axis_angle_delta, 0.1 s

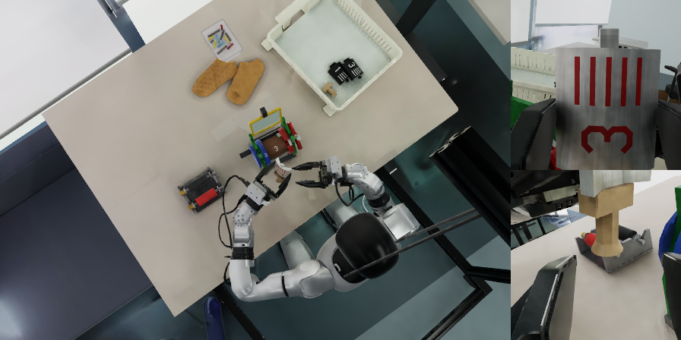R 254 0 147, 52 85 7, 84 -50 -23, 41. L 291 43 201, 29 -94 18, -95 -26 15, 50. Camera 188 191 1474, 11 -7 -99, -55 -84 0

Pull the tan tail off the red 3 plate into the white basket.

right position: 0.1 0.2 -0.1; rotation: 0.68 0.62 0.40 0.3; gripper: 4.0
left position: 0.0 0.0 0.2; rotation: 0.12 -0.99 0.01 0.7; gripper: 3.8
